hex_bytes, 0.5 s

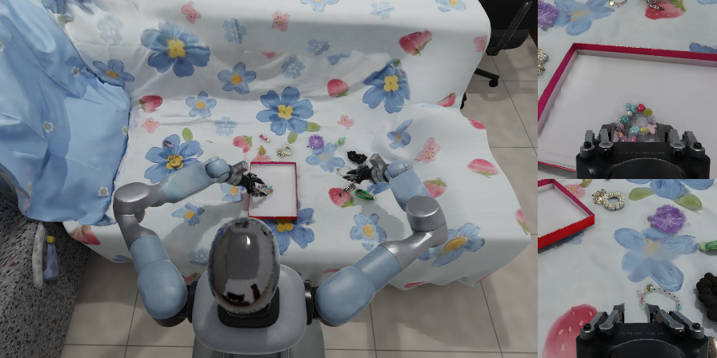R 351 1309 754, -47 78 41, 65 0 76, 29. L -22 1325 691, 61 78 12, 18 1 -98, 57. Camera 1365, 0 87 49, 100 0 0

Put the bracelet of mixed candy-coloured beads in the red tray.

800800800800800800B497F77FD8107F47F480F520
